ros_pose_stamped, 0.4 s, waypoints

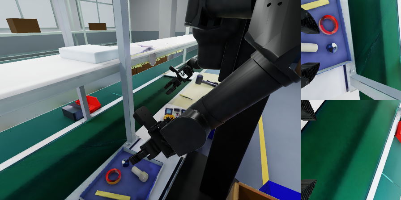R 332 -228 92, 59 37 -72, 53 -85 0, 105. L 112 454 127, 62 -8 -78, -13 -99 0, 58. Camera -151 784 595, 47 -76 -46, -85 -53 0
right_pose: {position: {x: 0.3319, y: -0.2278, z: 0.0924}, orientation: {x: -0.890, y: -0.258, z: -0.361, w: 0.105}}
right_gripper: {position: 0.1052}
left_pose: {position: {x: 0.1118, y: 0.4540, z: 0.1270}, orientation: {x: 0.942, y: -0.061, z: 0.330, w: 0.021}}
left_gripper: {position: 0.0579}

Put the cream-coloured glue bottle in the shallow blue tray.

finished: true
